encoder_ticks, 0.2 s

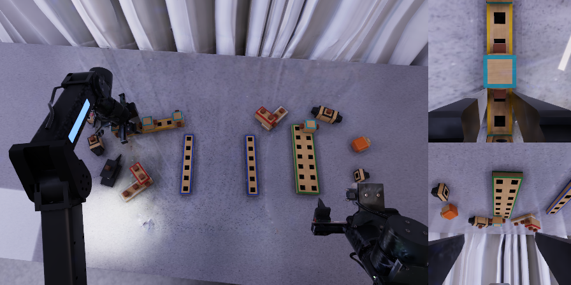R joints -8 46 21 -18 -4 -6, 262 -273 153, 75 -1 -67, 0 100 0, 83. L joints 6 159 138 -68 21 -95, 524 256 17, 6 -33 -94, -98 -20 1, 31. Camera 150 -6 709, 42 3 -91, 2 -100 -2
1960,2567,2292,1849,1999,1980,83,2120,3853,3614,1275,2282,971,31

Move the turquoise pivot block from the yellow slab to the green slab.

2057,2657,2367,1816,2070,2117,60,2122,3858,3651,1236,2286,973,17
